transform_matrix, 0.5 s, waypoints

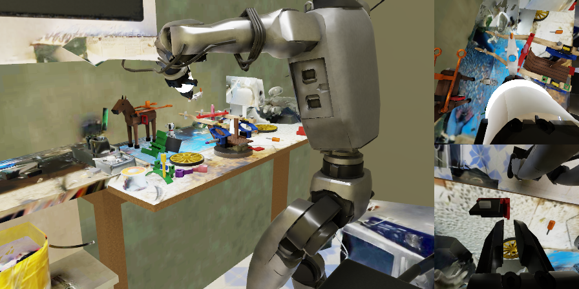R 168 -255 64, 0 4 -100, -19 98 4, 14. L 324 98 155, 17 -64 -75, -97 -22 -3, 4. Camera -363 749 302, 64 -71 -29, -74 -67 0
right matrix: -0.982 -0.186 0.004 0.168 -0.186 0.982 0.044 -0.255 -0.012 0.043 -0.999 0.064; gripper: 0.014
left matrix: 0.145 -0.974 0.172 0.324 -0.737 -0.222 -0.638 0.098 0.660 -0.034 -0.750 0.155; gripper: 0.004

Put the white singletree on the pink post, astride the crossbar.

right matrix: -0.982 -0.187 0.003 0.168 -0.187 0.981 0.044 -0.255 -0.012 0.042 -0.999 0.064; gripper: 0.015
left matrix: 0.000 -0.999 0.048 0.320 -0.796 -0.029 -0.604 0.076 0.605 -0.038 -0.795 0.155; gripper: 0.000
